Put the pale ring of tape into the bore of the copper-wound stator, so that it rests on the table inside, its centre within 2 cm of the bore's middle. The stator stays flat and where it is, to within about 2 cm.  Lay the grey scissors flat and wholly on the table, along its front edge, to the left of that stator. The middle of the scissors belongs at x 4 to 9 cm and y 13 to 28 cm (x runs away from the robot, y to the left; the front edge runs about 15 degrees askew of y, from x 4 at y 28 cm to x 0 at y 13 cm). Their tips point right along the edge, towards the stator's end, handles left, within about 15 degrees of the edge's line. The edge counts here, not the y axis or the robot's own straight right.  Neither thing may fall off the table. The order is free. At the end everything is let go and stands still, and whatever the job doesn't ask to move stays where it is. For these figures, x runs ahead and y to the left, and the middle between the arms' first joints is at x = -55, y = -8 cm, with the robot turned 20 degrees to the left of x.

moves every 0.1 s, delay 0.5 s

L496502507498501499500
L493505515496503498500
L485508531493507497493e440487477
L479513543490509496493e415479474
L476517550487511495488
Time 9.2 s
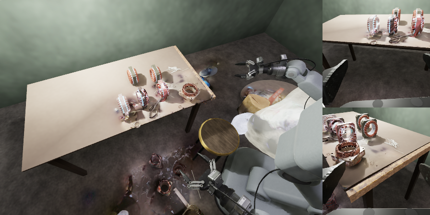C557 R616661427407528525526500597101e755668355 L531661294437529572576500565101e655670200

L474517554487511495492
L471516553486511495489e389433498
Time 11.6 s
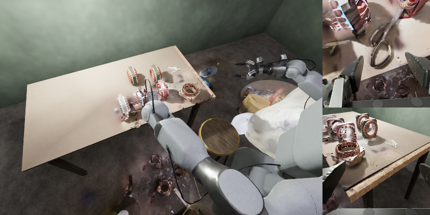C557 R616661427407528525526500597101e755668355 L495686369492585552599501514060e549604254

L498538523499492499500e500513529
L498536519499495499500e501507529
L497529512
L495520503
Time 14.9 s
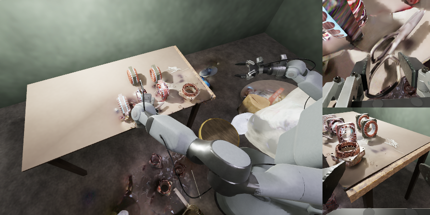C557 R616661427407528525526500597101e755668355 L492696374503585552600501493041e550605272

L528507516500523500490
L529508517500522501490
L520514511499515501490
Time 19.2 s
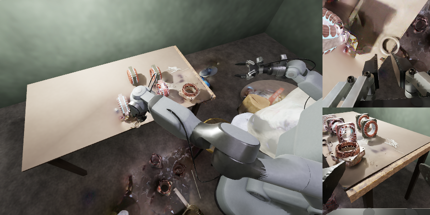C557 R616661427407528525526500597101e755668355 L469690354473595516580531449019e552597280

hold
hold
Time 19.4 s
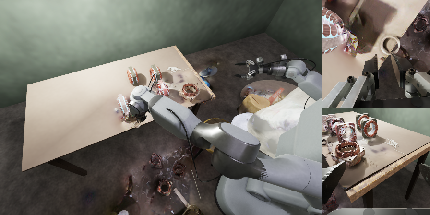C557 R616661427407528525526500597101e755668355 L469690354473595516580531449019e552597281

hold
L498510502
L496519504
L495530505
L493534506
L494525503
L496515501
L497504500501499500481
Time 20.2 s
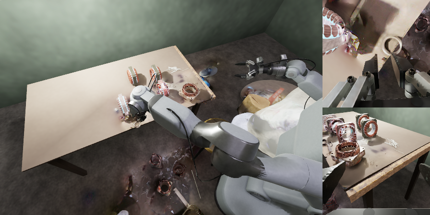C557 R616661427407528525526500597101e755668355 L468693355473595516580532449019e552599283

L500502501501499500481
L501501501501500499490
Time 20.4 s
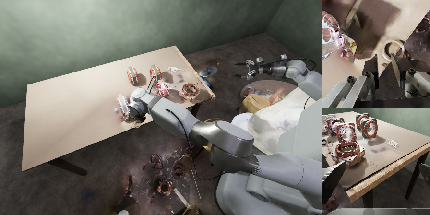C557 R616661427407528525526500597101e755668355 L467700356473595516580532448019e553605287

hold
hold
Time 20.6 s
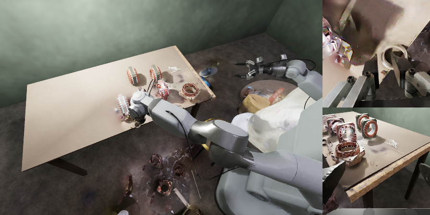C557 R616661427407528525526500597101e755668355 L466703356473595516580531448019e554608289

L502501501
L502501500
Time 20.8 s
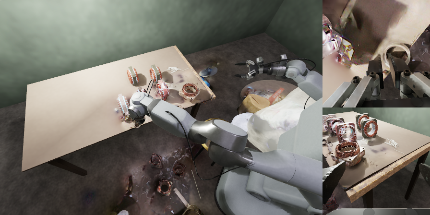C557 R616661427407528525526500597101e755668355 L466703357472595516580532449004e554609290

hold
hold
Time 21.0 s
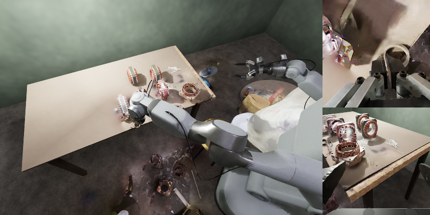C557 R616661427407528525526500597101e755668355 L465703356473595516580532449004e554609290

hold
hold
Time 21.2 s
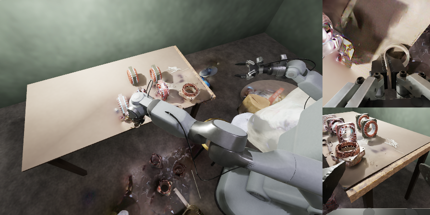C557 R616661427407528525526500597101e755668355 L466703357473595517580531449004e554609290

L502491498
L505483497
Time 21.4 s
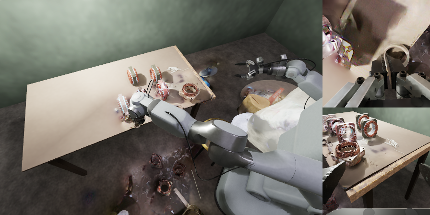C557 R616661427407528525526500597101e755668355 L466703357473595517580532449004e554609289

L517477509500504501498
L530476521500507501498
L542480532500511500498
L545483536500513500498
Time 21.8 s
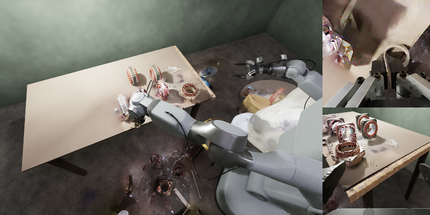C557 R616661427407528525526500597101e755668355 L467703356474595517580531449003e554607288

L547484536500513501498e500489496
L547484536500512501498e500492497
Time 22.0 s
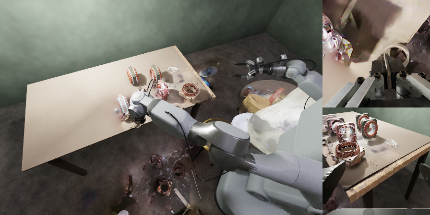C557 R616661427407528525526500597101e755668355 L468698357473595517580532449003e553603285

L552486539501513499498
L549486537501513500498
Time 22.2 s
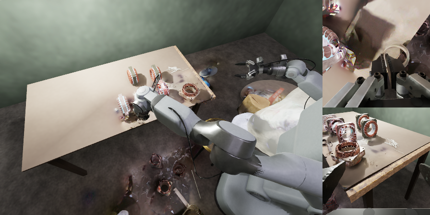C557 R616661427407528525526500597101e755668355 L477694363475595519576531443003e553597283

L550487536501513500498
L549488535500514501498
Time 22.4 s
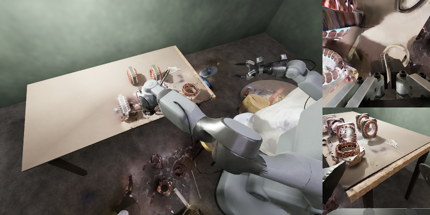C557 R616661427407528525526500597101e755668355 L485691369475595520570532436003e553594282

L549488535500514501498e503502511
L550488535501513501498e503505512
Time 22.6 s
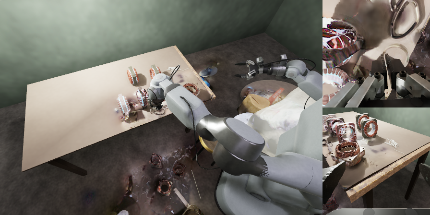C557 R616661427407528525526500597101e755668355 L495689377478595523565532431003e553593283

L552491537501512499498
L552494535500513500498
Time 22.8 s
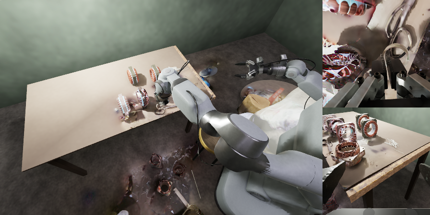C557 R616661427407528525526500597101e755668355 L505687384481595525559532425003e554590285

L549495535501512500498e507507521
L546496533501510501498e507511521
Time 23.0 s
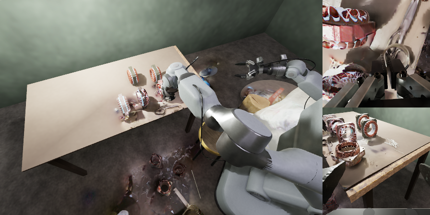C557 R616661427407528525526500597101e755668355 L515684390481595526550532419003e555590287

L541500528500508499498
L534501522500507499498
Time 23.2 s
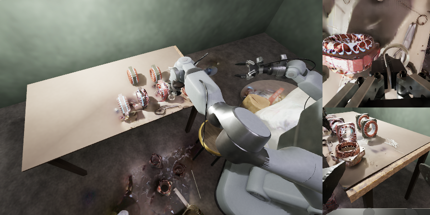C557 R616661427407528525526500597101e755668355 L525682397485595528544532416003e556590290

L517500514501503500498
L509500508500502501498
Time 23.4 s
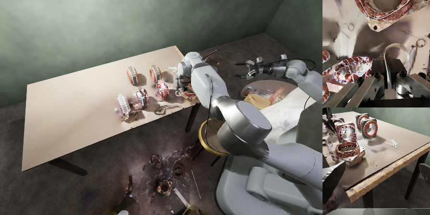C557 R616661427407528525526500597101e755668355 L535681404486594530536533413003e558591294

L504500504e500508502
L501500502e499508500
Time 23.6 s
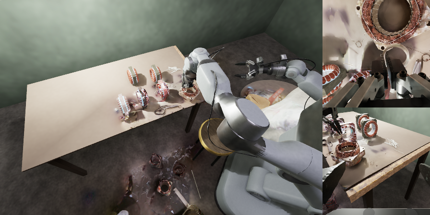C557 R616661427407528525526500597101e755668355 L544681410489595531530533410003e559592298

hold
hold
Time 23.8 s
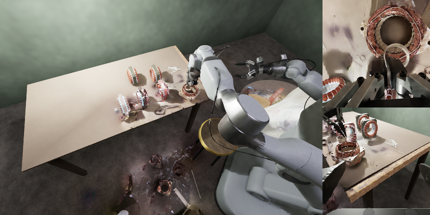C557 R616661427407528525526500597101e755668355 L548681413490594531528533410003e561593301

hold
hold
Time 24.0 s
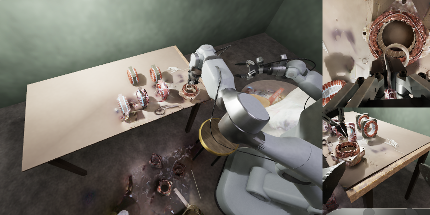C557 R616661427407528525526500597101e755668355 L549681414489595531526533409003e561594301

L503505502
L508509504
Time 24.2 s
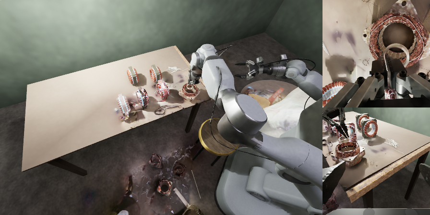C557 R616661427407528525526500597101e755668355 L550681414490594531526533409003e561595302

L509520505
L506529505
L503534503e500528504
L501533502e500529503
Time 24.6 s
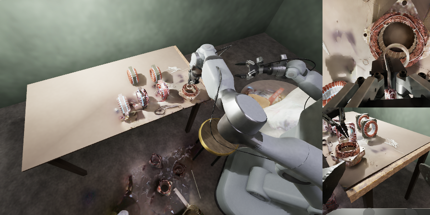C557 R616661427407528525526500597101e755668355 L549681414490594531527533409003e561595302

L504528503
L502523504
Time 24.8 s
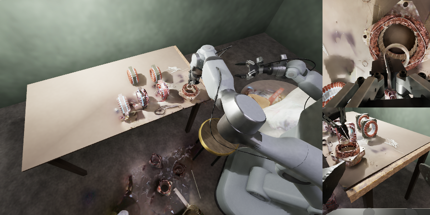C557 R616661427407528525526500597101e755668355 L551684416490594532527533410003e561597303

L501517504
L501514502
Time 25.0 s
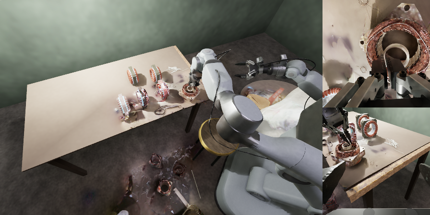C557 R616661427407528525526500597101e755668355 L550691416488594531526533409003e561602304

L501507501e500510500
L500502501e499507499
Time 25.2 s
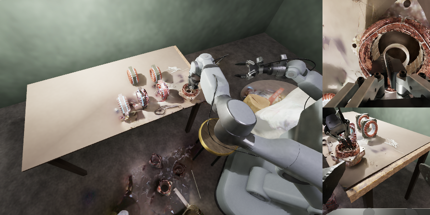C557 R616661427407528525526500597101e755668355 L551697416490595531527533409003e561606304

L502500501
hold
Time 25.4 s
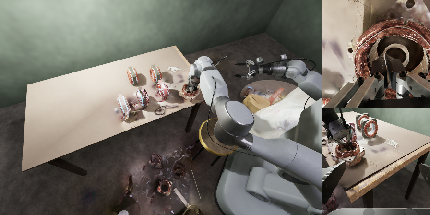C557 R616661427407528525526500597101e755668355 L551700417490594531527533410003e562608305

hold
L501500500500500500514
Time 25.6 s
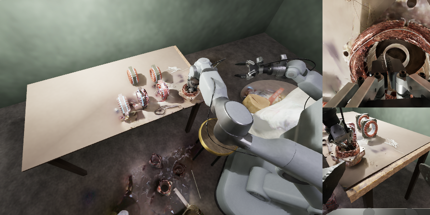C557 R616661427407528525526500597101e755668355 L551702417489594531526533409003e562610306

L501500500500500500508
L501500500500500500505
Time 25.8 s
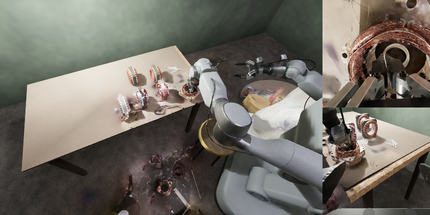C557 R616661427407528525526500597101e755668355 L551702417490594531527533409003e562611305

hold
hold
hold
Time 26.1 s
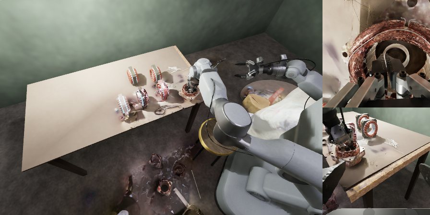C557 R616661427407528525526500597101e755668355 L551702417490594531527533409005e562611305

L500492499
L500484498
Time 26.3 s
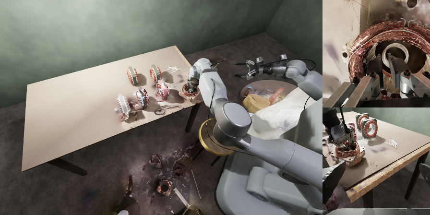C557 R616661427407528525526500597101e755668355 L551702417490594531527533409011e562611305

L501468496
L503457493
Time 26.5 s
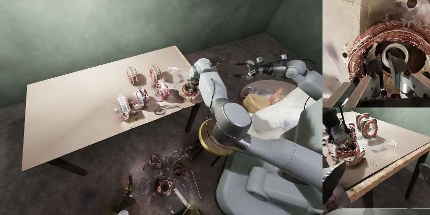C557 R616661427407528525526500597101e755668355 L551702417490594531527533409011e562611305

L503451491e491482483
L504450489e492483483
L506459492
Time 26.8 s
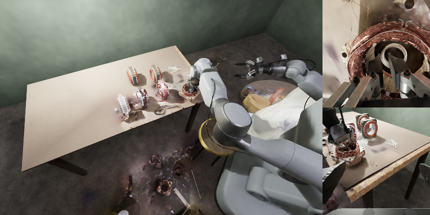C557 R616661427407528525526500597101e755668355 L551700417490595531527532409011e562609304

L504467495
L503481496
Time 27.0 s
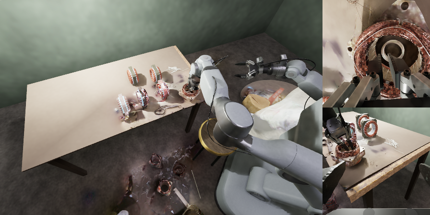C557 R616661427407528525526500597101e755668355 L552692415490595531527532409011e560606302

L501489498
L501496499
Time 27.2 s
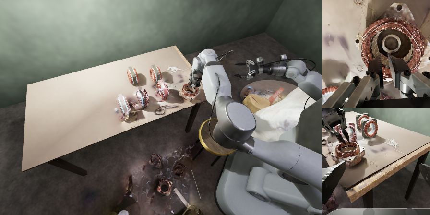C557 R616661427407528525526500597101e755668355 L552683412490595530527532409011e559602299

L501498500
hold
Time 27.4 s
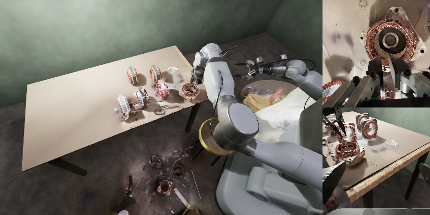C557 R616661427407528525526500597101e755668355 L553676411490595531527533409011e558599297

hold
hold
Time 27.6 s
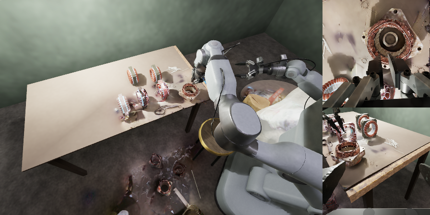C557 R616661427407528525526500597101e755668355 L553674410490594531527533409011e558598297

hold
hold
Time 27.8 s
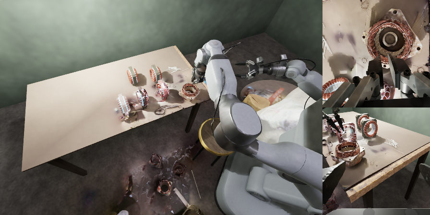C557 R616661427407528525526500597101e755668355 L553673410490594531527533409011e558598297

hold
hold
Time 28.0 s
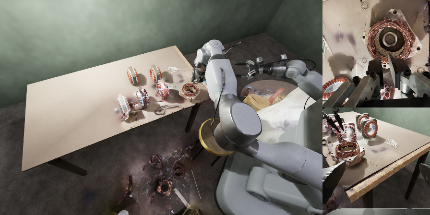C557 R616661427407528525526500597101e755668355 L553673410490594531527533409011e558598297

hold
hold
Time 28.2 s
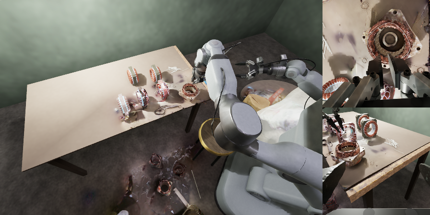C557 R616661427407528525526500597101e755668355 L553673410490594531527533409011e558598297

hold
hold
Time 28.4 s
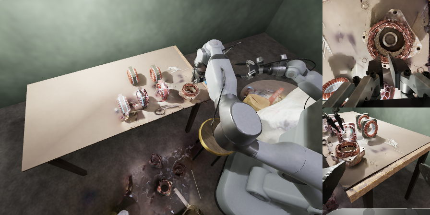C557 R616661427407528525526500597101e755668355 L553673410490594531527533409011e558597297

hold
hold
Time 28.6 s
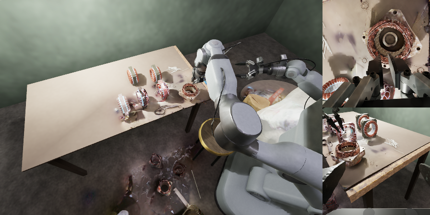C557 R616661427407528525526500597101e755668355 L553673410490594531527533409011e558597297

hold
hold
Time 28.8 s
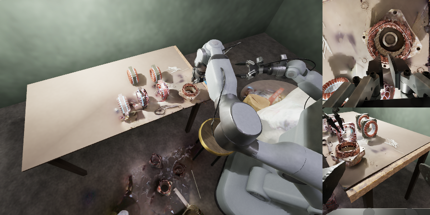C557 R616661427407528525526500597101e755668355 L553673410490594531527533409011e558597297

done
